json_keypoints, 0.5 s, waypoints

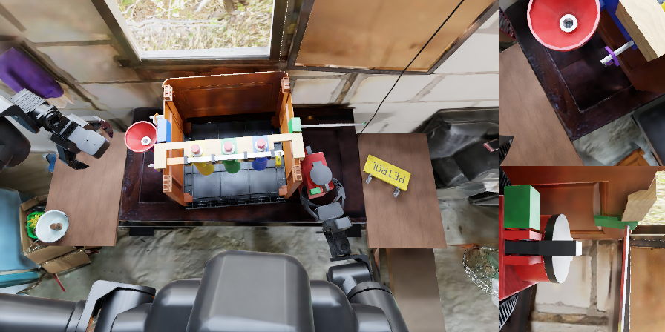R 370 -221 137, 97 26 -4, 26 -97 2, 90. L 408 433 307, -3 -2 -100, -87 50 2, 94. Camera 150 -1 1049, 28 1 -96, 0 -100 -1
{"right": {"points": [253.8, -252.0, 141.9, 355.5, -167.9, 136.5, 383.9, -274.6, 138.2]}, "left": {"points": [411.8, 435.5, 426.7, 358.1, 461.8, 308.0, 457.2, 404.8, 305.6]}}

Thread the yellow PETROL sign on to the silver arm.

{"right": {"points": [198.1, -282.4, 146.6, 293.1, -190.0, 136.5, 329.9, -298.2, 139.6]}, "left": {"points": [411.7, 435.6, 426.5, 358.0, 461.8, 307.8, 457.2, 404.8, 305.4]}}
